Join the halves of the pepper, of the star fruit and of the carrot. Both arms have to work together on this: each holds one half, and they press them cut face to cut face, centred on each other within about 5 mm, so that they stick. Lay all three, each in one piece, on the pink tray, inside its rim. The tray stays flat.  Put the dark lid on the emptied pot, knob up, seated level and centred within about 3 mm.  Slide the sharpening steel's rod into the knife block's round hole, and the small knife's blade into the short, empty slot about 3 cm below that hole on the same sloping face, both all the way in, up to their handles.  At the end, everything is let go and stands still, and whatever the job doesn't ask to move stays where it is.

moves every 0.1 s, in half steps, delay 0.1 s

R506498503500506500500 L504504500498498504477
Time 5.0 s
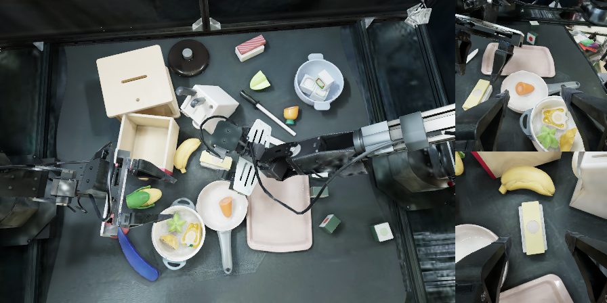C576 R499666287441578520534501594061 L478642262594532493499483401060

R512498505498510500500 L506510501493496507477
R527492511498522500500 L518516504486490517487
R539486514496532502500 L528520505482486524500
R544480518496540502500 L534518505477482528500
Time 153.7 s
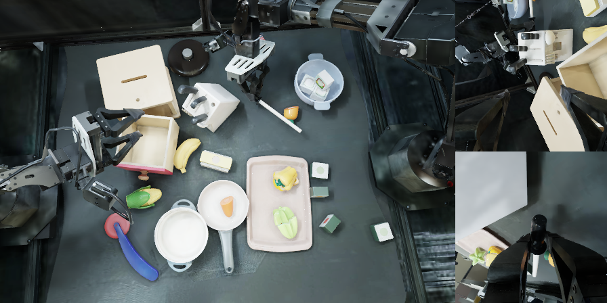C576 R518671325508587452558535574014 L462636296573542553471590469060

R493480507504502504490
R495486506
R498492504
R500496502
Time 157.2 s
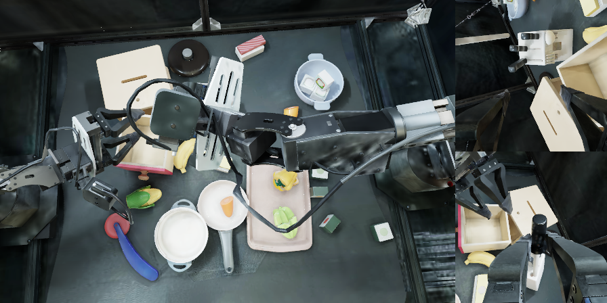C576 R479609297428550548524453585014 L462636296573542553471590468060

R494542495510496497490
R496546498510496497490
R495542493506496497490
R496542496505496494490
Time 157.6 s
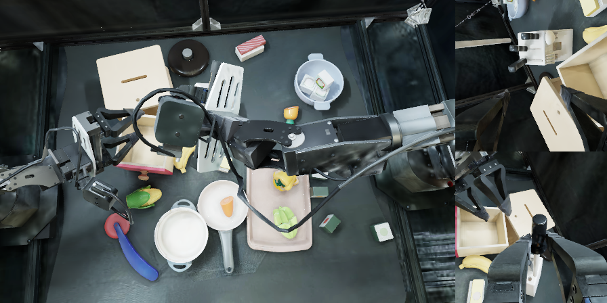C576 R479611298427547549524450583014 L462636296573542553471590468060

R500544498505496494490
R500542498503498494490
R500536500503498494490
R498530500503498494490
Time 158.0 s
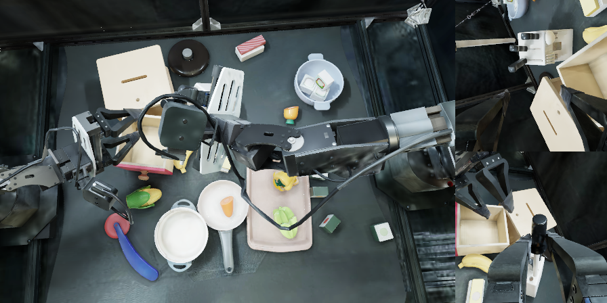C576 R479613298426547549523450583014 L462636296573542553471590468060

R498528498503498494490
R498526500
R498526500
R498522500
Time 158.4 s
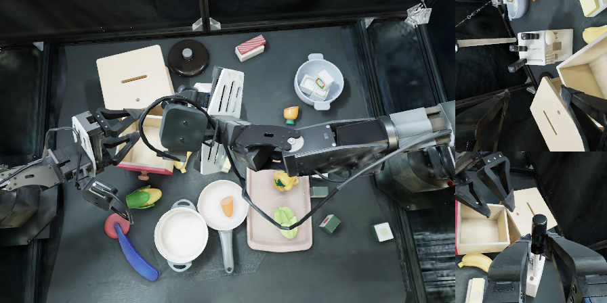C576 R479615298427547549522449583014 L462636296573542553471590468060

R496516500
R498510500
hold
hold
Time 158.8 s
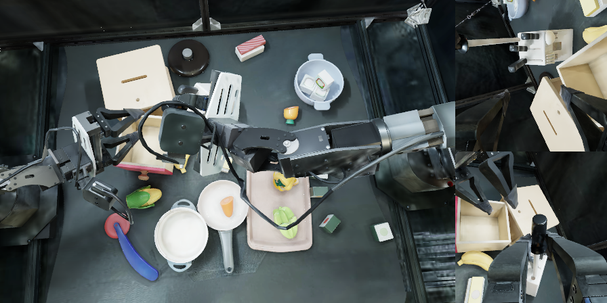C576 R479617298427548549521448583014 L462636296573542553471590468060

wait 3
R502502498
R504504496
R504508498
R506508499
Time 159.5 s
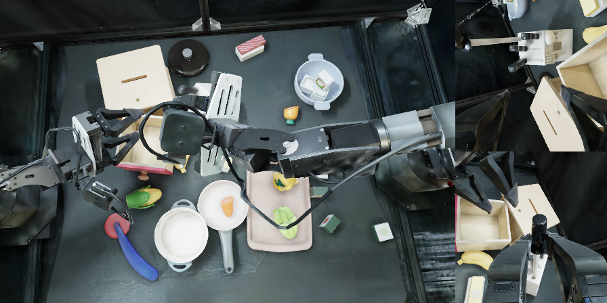C576 R479617298427548549522448583014 L462636296573542553471590468060

R504506498
hold
hold
hold
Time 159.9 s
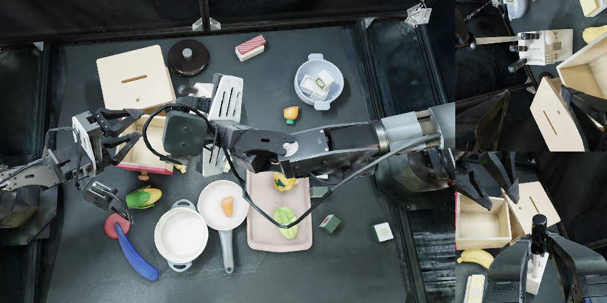C576 R480619298428548549521448583014 L462636296573542553471590468060

R500496498
R500496498
R500496498
R500496498
R500496498
R500496498
R500496498
R500496498
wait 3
R500502500
R502506500
R502508502
R504512504
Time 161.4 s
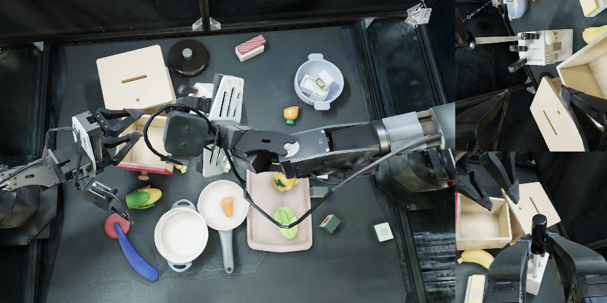C576 R480619298427548549521448583014 L462636296573542553471590468060

R504510504
R503510506
R503508508
R503508508
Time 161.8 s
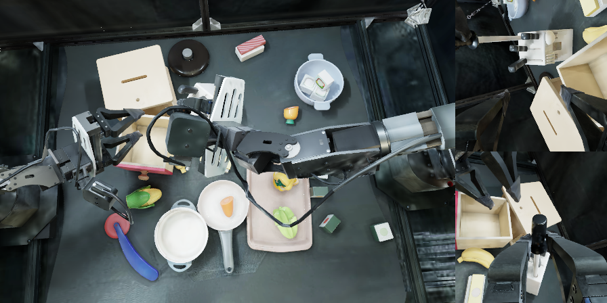C576 R481620298427548549521448583014 L462636296573542553471590468060

R503506508
R503506506
R501504508
R501502506
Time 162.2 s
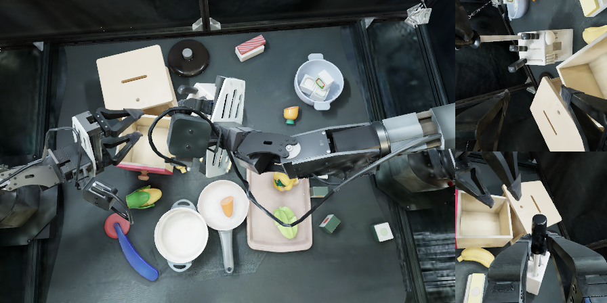C576 R481620298427548548521448583014 L462636296573542553471590468060

R500502504
R500502504
R500502504
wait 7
R500502500500500500507
R502504502
R503512506
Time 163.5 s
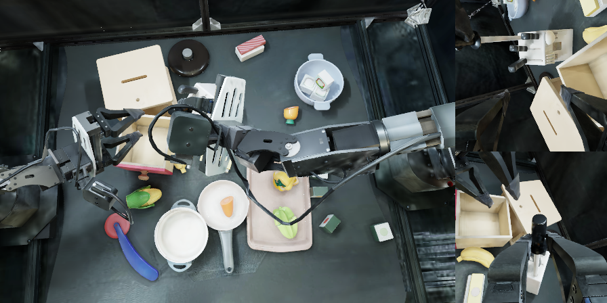C576 R481621298427548549521449583015 L462636296573542553471590468060

R507514513498502500500
R509518515
R509520515496502500500
R512530519
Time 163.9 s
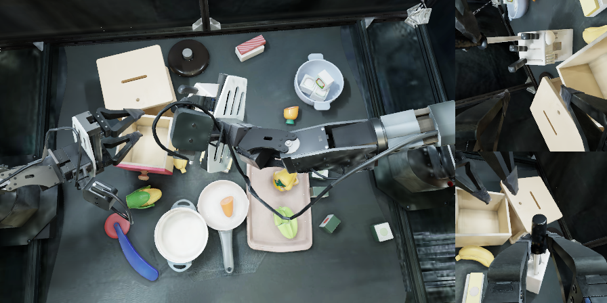C576 R482624300428549549522450584015 L462636296573542553471590468060

R516538522
R518542522
R520544522
R520544520
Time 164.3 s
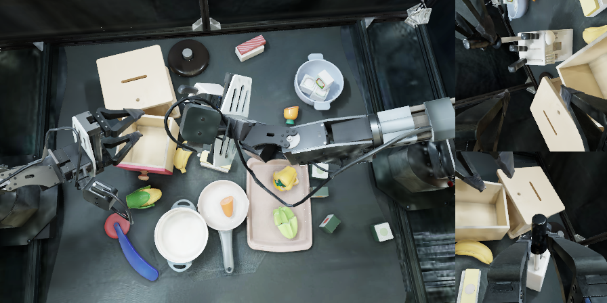C576 R484630304428550548523451584015 L462636296573542553471590468060

R520544522
R518544520
R518542520
R515538515
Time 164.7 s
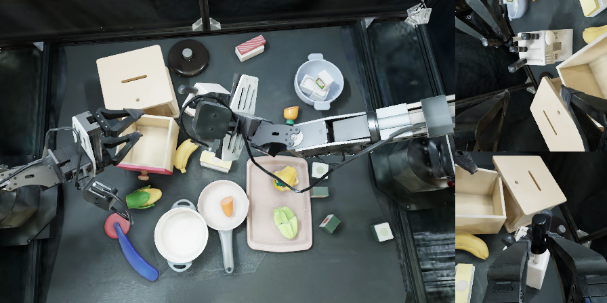C576 R488637308427549548523452584015 L462636296573542553471590468060

R511532513
R511530511
R511528511
R509524511
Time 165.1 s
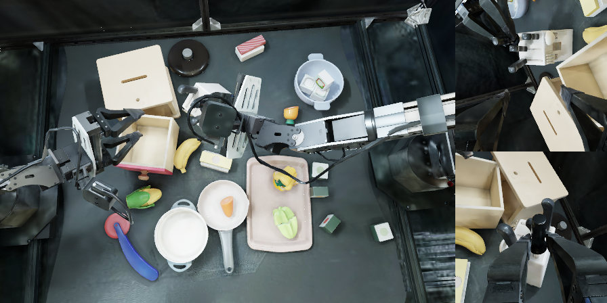C576 R489641309427549548523452584015 L462636296573542553471590468060

R507522509
R507520509
R509522511
R509522509
